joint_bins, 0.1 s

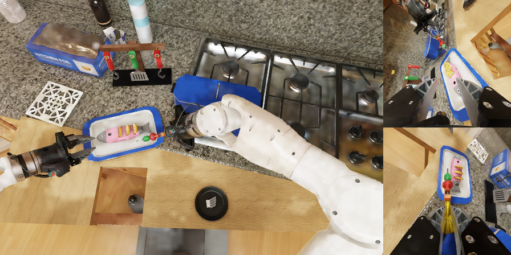R joints 25 -54 -28 -94 49 11 42, 477 28 102, 16 55 -82, 87 31 39, 11. L joints -33 18 35 -106 -12 -37 -44, 416 288 116, 54 -68 -50, -58 14 -81, 39. Camera 174 -56 849, 40 2 -92, 5 -100 0

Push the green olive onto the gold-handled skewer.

130 125 128 127 124 128 127 0 128 126 127 136 123 120 123 115
